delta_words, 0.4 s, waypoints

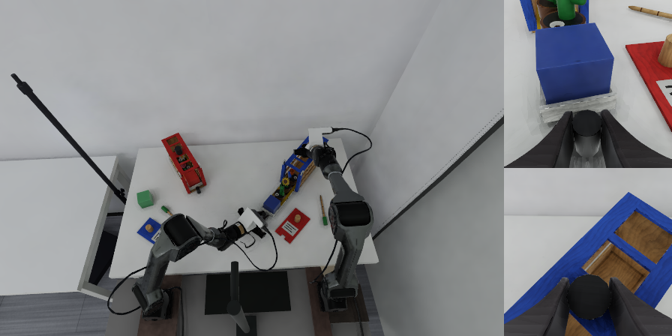R 214 874 681, -5 71 71, 100 0 7, 27. L 26 1007 445, 69 42 59, 65 0 -76, 19. Camera 1032, -2 83 56, 100 2 0

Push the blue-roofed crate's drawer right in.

R left 5 near 5 tipaway 0 close 27 L right 52 up 4 away 69 tipright 1 close 18
